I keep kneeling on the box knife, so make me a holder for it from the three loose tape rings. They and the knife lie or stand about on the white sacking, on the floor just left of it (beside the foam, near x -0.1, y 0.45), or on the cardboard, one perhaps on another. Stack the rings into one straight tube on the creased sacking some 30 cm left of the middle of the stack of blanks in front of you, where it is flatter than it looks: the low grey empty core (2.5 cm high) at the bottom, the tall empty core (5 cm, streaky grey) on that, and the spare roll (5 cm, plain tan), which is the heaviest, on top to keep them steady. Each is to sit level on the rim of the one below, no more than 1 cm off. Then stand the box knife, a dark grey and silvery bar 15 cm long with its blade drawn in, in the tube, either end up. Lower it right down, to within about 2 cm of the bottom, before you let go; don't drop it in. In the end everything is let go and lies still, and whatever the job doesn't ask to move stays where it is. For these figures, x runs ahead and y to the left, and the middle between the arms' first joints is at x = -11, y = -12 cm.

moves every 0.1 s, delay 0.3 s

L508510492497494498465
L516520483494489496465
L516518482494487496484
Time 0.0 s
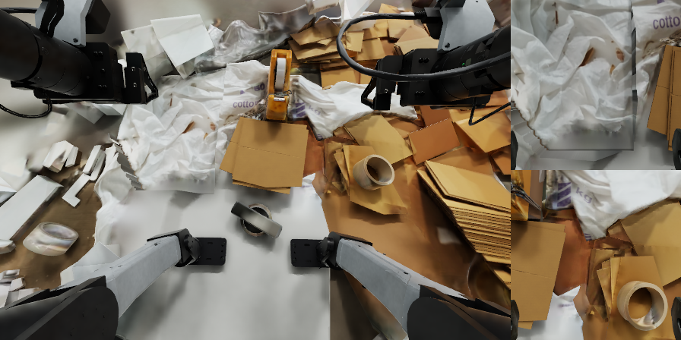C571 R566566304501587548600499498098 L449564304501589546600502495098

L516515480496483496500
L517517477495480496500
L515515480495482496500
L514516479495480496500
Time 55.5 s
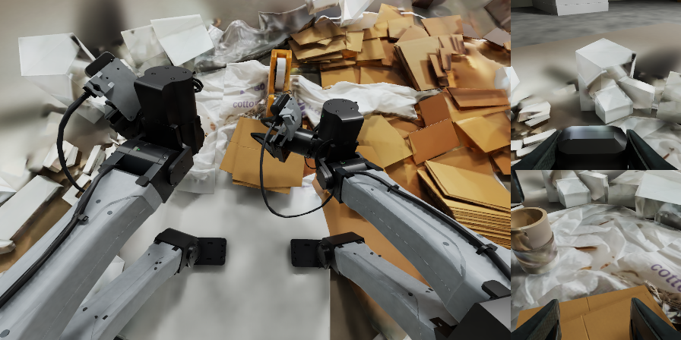C571 R504598312418526550553503585045 L438573310416514552553505585040

hold
hold
hold
hold
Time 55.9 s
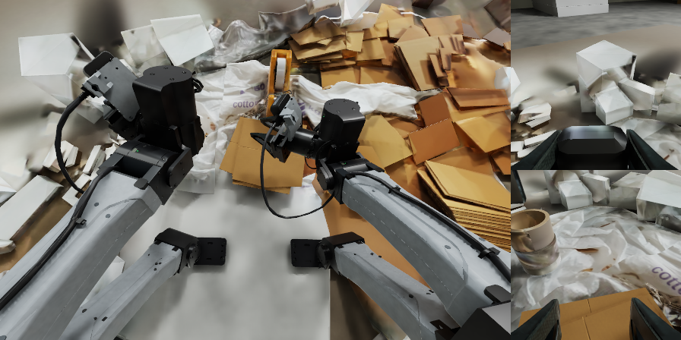C571 R504598312417525550552503585045 L438573309416513552553505585040

hold
L502505504
L503511507
L503527506
L502542503
L500552500496499501490
L500553499496499501490
L499541498496500501490
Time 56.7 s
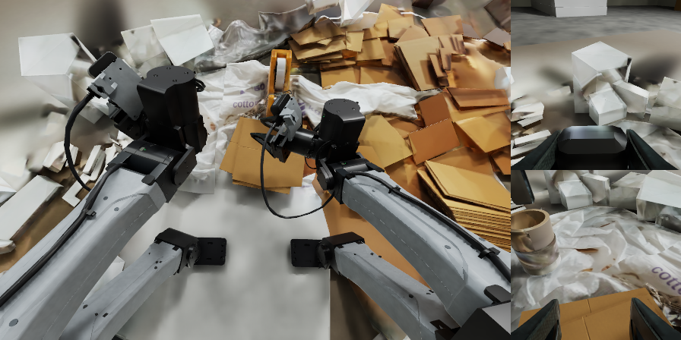C571 R504598312417525550552503585045 L439575312416512553553500585040

L499539498497500501490
L499537498
L499540498495500501490
L498530497494500502490
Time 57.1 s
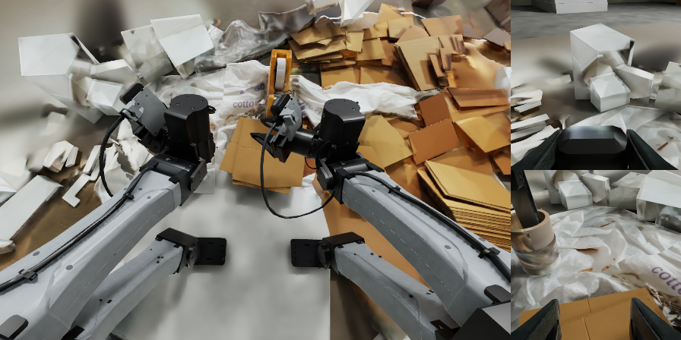C571 R504598312417525550552503585045 L439588312416512553553501585040

L499524497496500501490
L499523497497500501490
L498524496496500501490
L498523496495500501490
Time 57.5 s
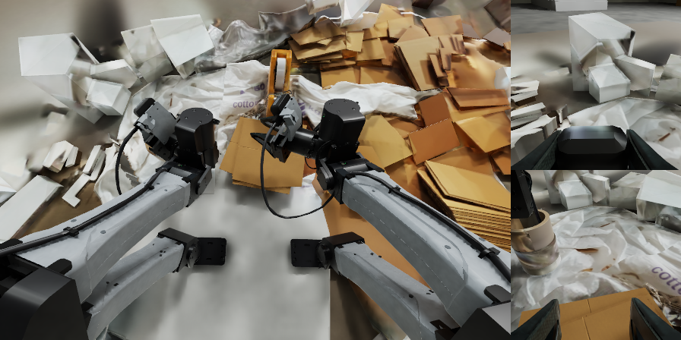C571 R504598312417525550552503585045 L439597312416512553553501585040

L498520496496500501490
L498518497
L498518496497500501490
L498518496496500501490
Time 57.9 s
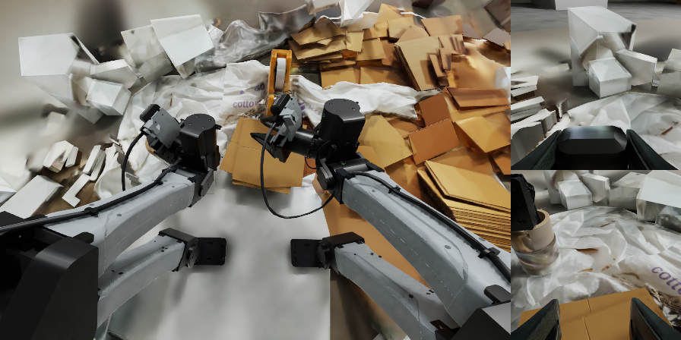C571 R504598312417525550552503585045 L439602312416512553553501585040

L498517496495500501490
L498513496496500501490
L498510496
L498509496
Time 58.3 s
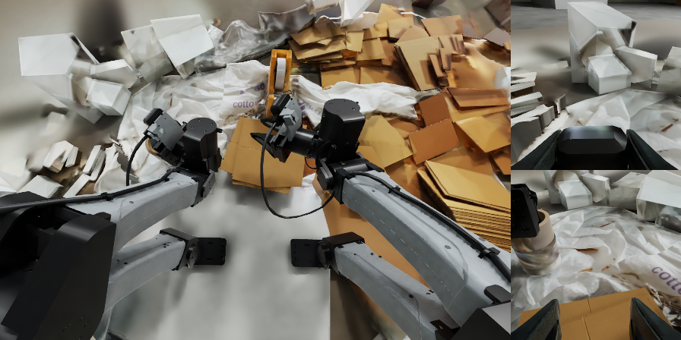C571 R504598312417525550552503585045 L439605312416512553553501585040

L498510496497500501490
L498509496497500501490
L498507497497500501490
L499503498
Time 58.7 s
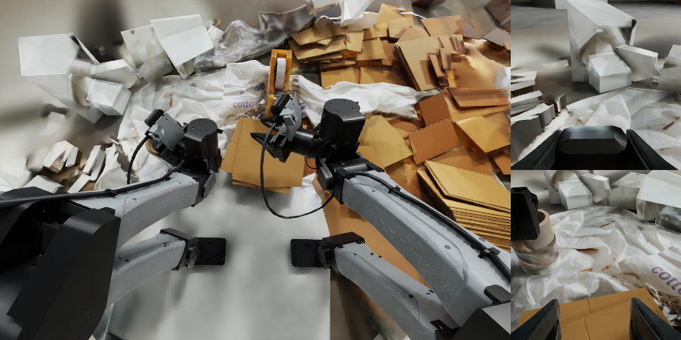C571 R504598312417525550552503585045 L439606312416512553553501585040

L499502499
hold
hold
hold
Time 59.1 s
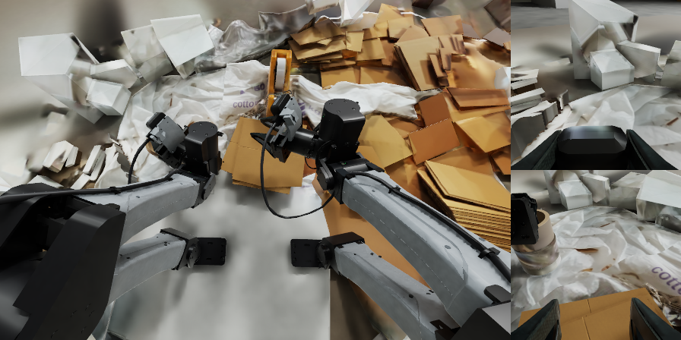C571 R504598312417525550552503585045 L439607311416513553553503585040

hold
L500500500500500499525
L501500500500500499525
L501499501501500499521
L501497502503500499500
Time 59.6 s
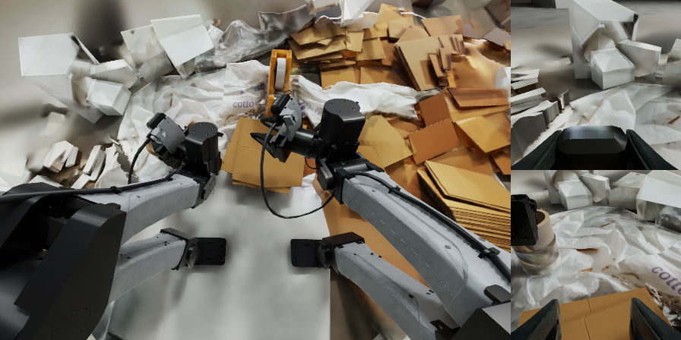C571 R504598312417525550552503585045 L439608311416513552553504585041

L500497502
L500498501
L506491497
L513483494
